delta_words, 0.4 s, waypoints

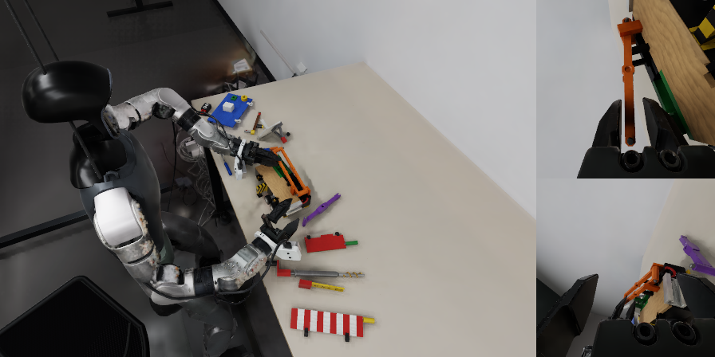R 62 684 462, 66 -14 74, 25 97 -5, 81. L 25 700 645, 95 19 -23, -13 96 25, 21. Camera 792, 0 77 64, 100 0 0

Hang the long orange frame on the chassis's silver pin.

R down 1 tipaway 0 open 1 L up 3 near 2 tipnear 1 cw 1 tipright 1 open 1
